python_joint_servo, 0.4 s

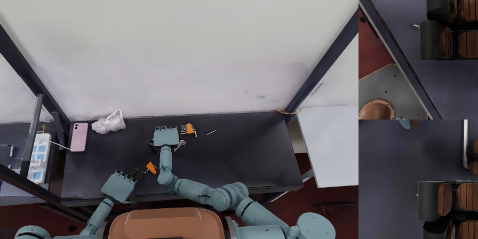R joints 153 -128 -65 22 40 -55 -65, 472 32 31, -27 5 -96, -86 43 27, 76, tips -75 -64 115, -94 -153 119, -70 -164 116, -14 -82 62, 6 -92 54. L joints -56 -74 -55 122 -128 13 -43, 252 159 41, -18 3 -98, 97 -13 -18, 117, tips -79 58 118, -105 188 105, -81 201 100, -12 82 61, 8 92 53. Camera -28 -20 1284, 45 -3 -89, -5 -100 1
right.servo_j([2.667, -2.233, -1.142, 0.380, 0.699, -0.957, -1.140])
right.gripper.move(0.076)
right.move_thumb(-0.075, -0.064, 0.115)
right.move_index(-0.094, -0.153, 0.119)
right.move_middle(-0.070, -0.164, 0.116)
right.move_ring(-0.014, -0.082, 0.062)
right.move_little(0.006, -0.092, 0.054)
left.servo_j([-0.979, -1.287, -0.955, 2.125, -2.235, 0.234, -0.750])
left.gripper.move(0.117)
left.move_thumb(-0.079, 0.058, 0.118)
left.move_index(-0.105, 0.188, 0.105)
left.move_middle(-0.081, 0.201, 0.100)
left.move_ring(-0.012, 0.082, 0.061)
left.move_little(0.008, 0.092, 0.053)

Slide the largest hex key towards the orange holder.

right.servo_j([2.813, -2.076, -0.924, 0.805, 0.408, -1.088, -1.009])
right.gripper.move(0.077)
right.move_index(-0.094, -0.152, 0.119)
right.move_middle(-0.071, -0.166, 0.115)
left.servo_j([-0.982, -1.284, -0.953, 2.121, -2.235, 0.238, -0.747])
left.move_middle(-0.082, 0.202, 0.100)
